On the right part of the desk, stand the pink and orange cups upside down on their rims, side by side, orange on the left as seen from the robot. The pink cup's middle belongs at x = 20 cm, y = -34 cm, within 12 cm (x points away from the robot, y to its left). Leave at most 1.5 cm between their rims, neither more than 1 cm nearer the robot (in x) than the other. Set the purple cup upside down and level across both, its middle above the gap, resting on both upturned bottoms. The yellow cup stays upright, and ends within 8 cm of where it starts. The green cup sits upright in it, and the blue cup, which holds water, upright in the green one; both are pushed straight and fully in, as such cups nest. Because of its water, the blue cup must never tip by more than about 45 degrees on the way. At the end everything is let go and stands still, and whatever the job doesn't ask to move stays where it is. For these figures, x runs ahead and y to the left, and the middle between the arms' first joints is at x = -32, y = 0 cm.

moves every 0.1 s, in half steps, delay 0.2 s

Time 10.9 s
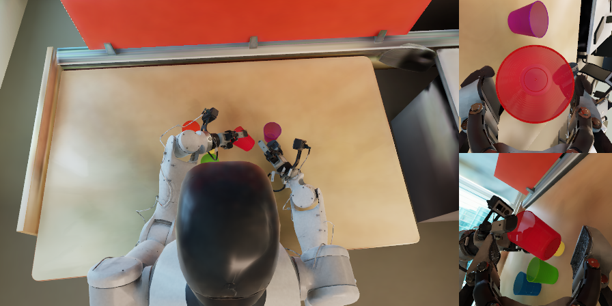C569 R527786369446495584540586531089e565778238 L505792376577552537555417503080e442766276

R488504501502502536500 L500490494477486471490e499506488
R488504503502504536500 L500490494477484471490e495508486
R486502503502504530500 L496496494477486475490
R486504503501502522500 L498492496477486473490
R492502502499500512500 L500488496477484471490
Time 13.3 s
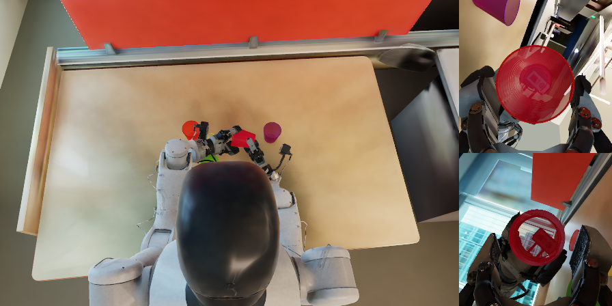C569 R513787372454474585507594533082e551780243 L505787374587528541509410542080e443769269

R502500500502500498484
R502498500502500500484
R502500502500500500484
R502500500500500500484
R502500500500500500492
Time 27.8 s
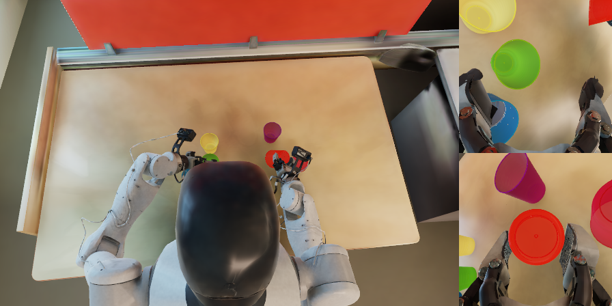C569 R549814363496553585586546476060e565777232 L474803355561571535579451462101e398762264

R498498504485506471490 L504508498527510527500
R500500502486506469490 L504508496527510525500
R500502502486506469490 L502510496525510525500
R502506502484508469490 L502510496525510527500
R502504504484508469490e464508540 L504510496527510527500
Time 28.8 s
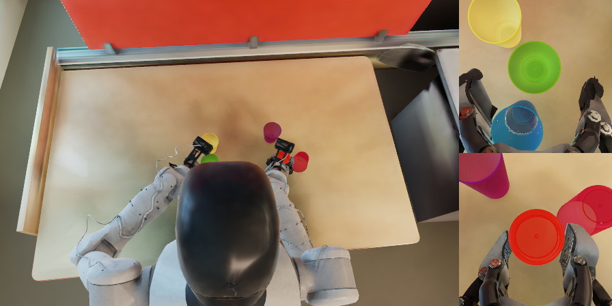C569 R551816362529564571592501461059e562779246 L474807355538574555582500443101e395761264

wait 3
R498514502 L504520508
R494526502 L507540514
R496526498e457504488 L511550515
R498520498498502500490e449504485 L513548515
R500516496 L511536513
R500510500 L508526508
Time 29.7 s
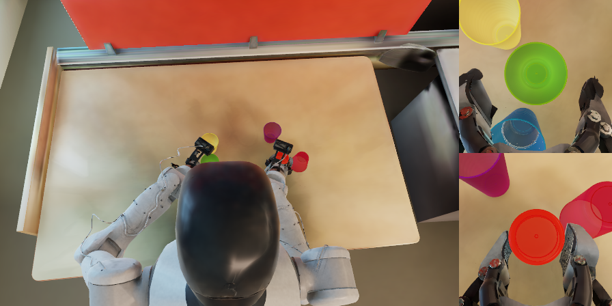C569 R550820363530564570592500461059e558780244 L475816358538574555582500443101e398762264

R502504500500500498515 L506512504500500500492
R500500500500500500515e484500495 L504504502500502500492
R500500500500500500510e484500495 L504498502500502500484
L502498502500500500484
L502500500500500500484
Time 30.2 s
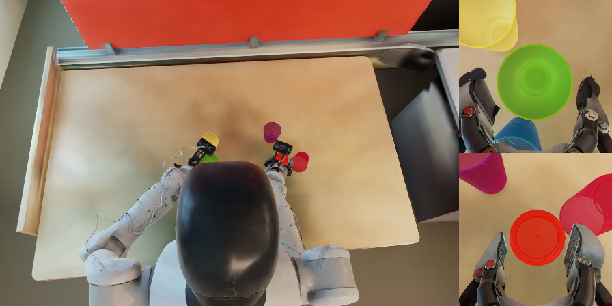C569 R550821362530565570592500460072e554780243 L476819359538574555582500443090e400763265

L504500500500500500484
L502500500500500500484
L500500500500500500492
L500500500500500500492
R498480496 L500480500500500500492
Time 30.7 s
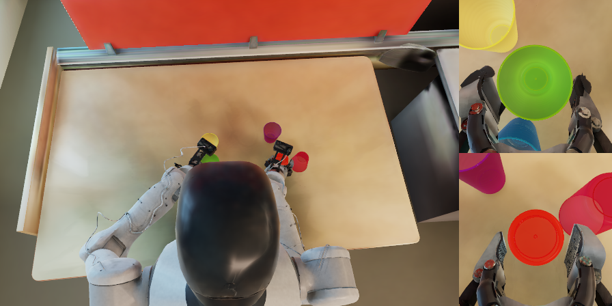C569 R551821362530565570592500460072e554780243 L477819359538574555582500443080e400763266

R496460492 L500460502
R495428486 L499424510
R495408478e483498483 L497400514
R515400481504500500530e485498485 L499390526e503492522
R535408482502502502530 L498392534e511492529
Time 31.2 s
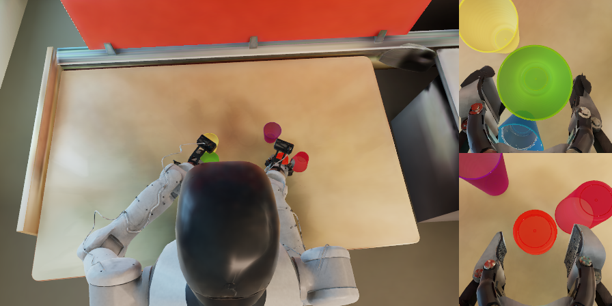C569 R550808359531565570592499461072e555780242 L476807359538575554582500443080e399761268

R545430486502502500519 L502412544502498498490
R542448492 L501430554
R526474495 L500462536
R524482495 L496484534502498498490
R526484493502500500500e499498490 L498500538
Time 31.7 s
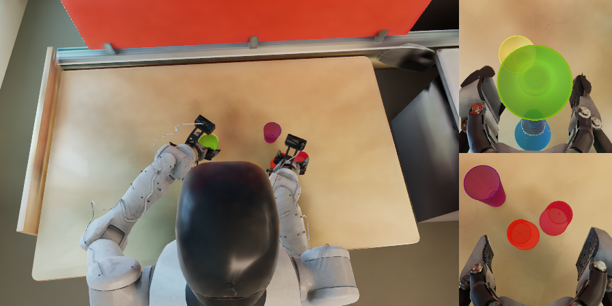C569 R558793356531564570592500460102e555779240 L476788369538574555582500443080e402759276

R532484494e499498486 L498504540500496500490
R526490491 L498508534
R522490493 L499512526
R520492495502500498500 L499514520
R516494495 L501510516
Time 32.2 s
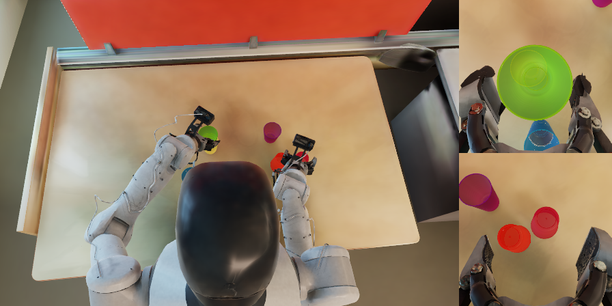C569 R564790355530564571592501460102e556779239 L476790377537575556583500445080e405757280

R514496495 L501508514500498500490
R514496497 L501508510
R514496497e492500492 L502508508
R510496497e488500491 L500504506
R510498497 L500504506
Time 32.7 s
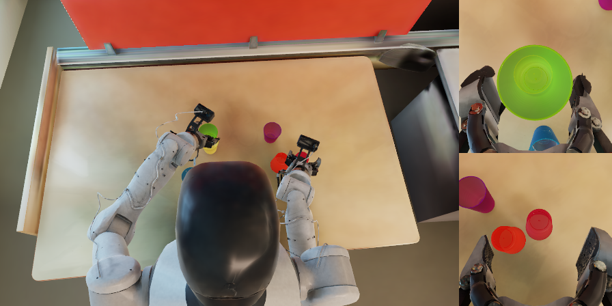C569 R567789354531563572592500461102e558779237 L475793380536575556584500446080e406757282

R512496497502500498500 L502504508502498500490
R508496498 L502504506
R504498498 L502504504
L502506506
L502504504
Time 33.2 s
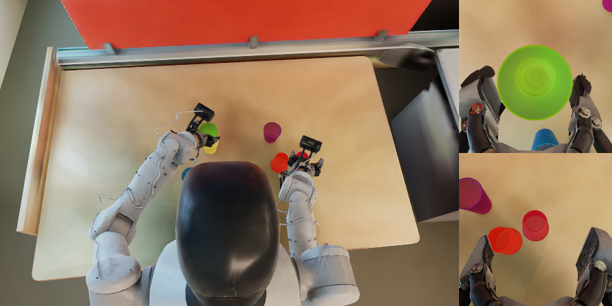C569 R568789354531562572592500460102e557779236 L475794381536574557585500447080e407757282

hold
hold
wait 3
L500522500
L500546500
L498568494
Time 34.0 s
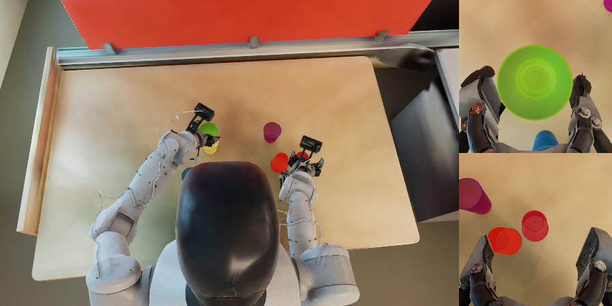C569 R568789354531562572592500460102e557779236 L476795382536574557584500446080e408758282

L498574494
L498568494
L498560494
L500542496
L498530496
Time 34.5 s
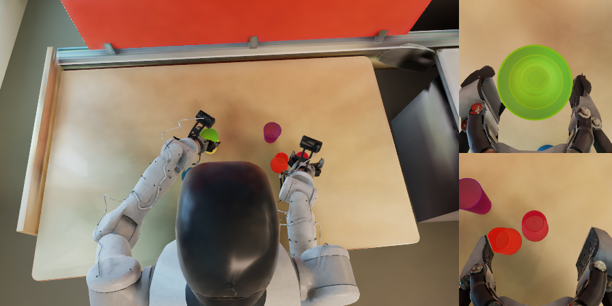C569 R569789354531562572592500460102e557779236 L476810382536574557584500446080e410760280

L500516498
L500512498
L500506498498500498519
L500504498498500498519
L498502500500498500514
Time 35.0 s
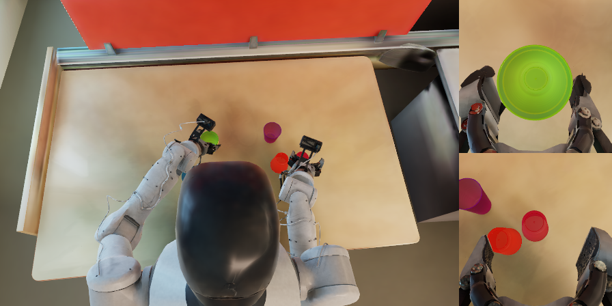C569 R569789354531562572592500460102e557779236 L476815382536574556584500446083e411761280

hold
hold
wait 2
L495484490
L489468481
L478464465
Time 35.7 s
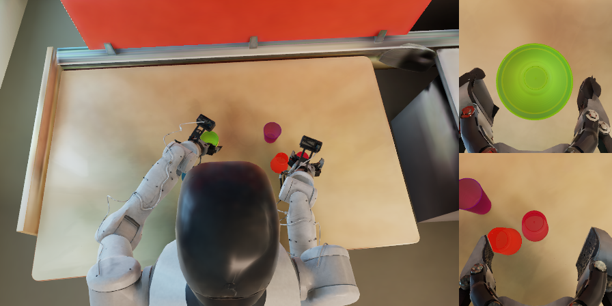C569 R569789354531562572592500460102e557779236 L476814381536574557585500447097e409761278

L473466451
L469478438500500500505e461512446
L469486436500500500505e463510440
L467496432
L467496434
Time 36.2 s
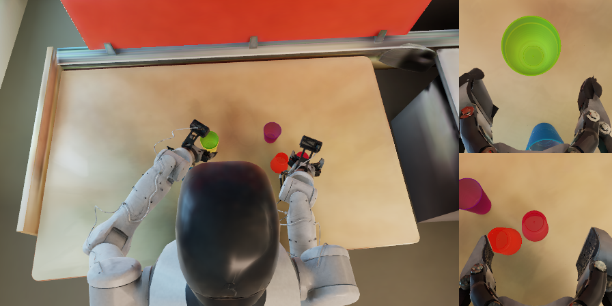C569 R569789354531562572592500460102e557779236 L469806368536574557585499447101e400762269

L467500434500498500500
L469502436500496500500
L473504445
L478504453
L480504463498498502500
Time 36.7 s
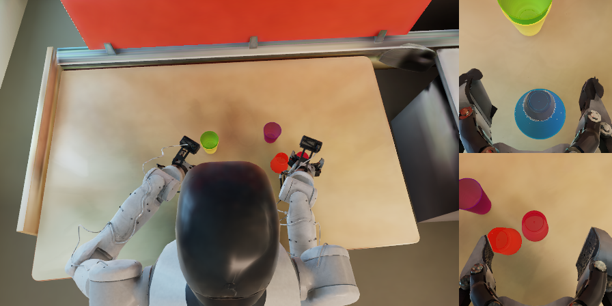C569 R569789354531562572592500460102e557779236 L462806353535574558586499448101e391761255

L484504467498496502500e490498467
L487502473e494498470
L487504475
L487504483500498500500
L491502486
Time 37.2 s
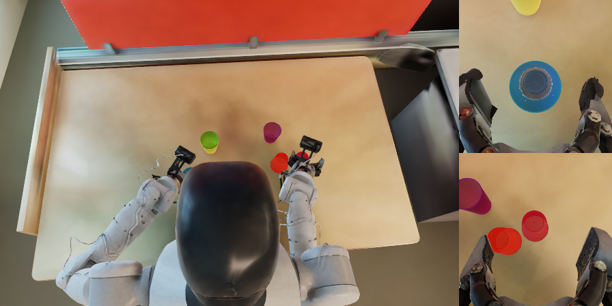C569 R569789354531562572592500460102e557779236 L459806345534574558586499450101e388760248

L493502486500496500500
L493502488
L493502490
L490502491
L493502490500498502500
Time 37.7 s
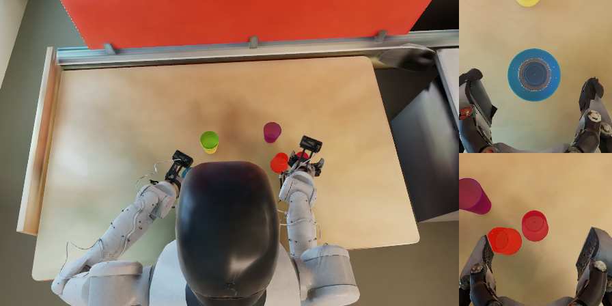C569 R569789354531562572592500460102e557779236 L457807342533574558587499452101e386759244

L493502488
L496502492
L496502498
hold
hold
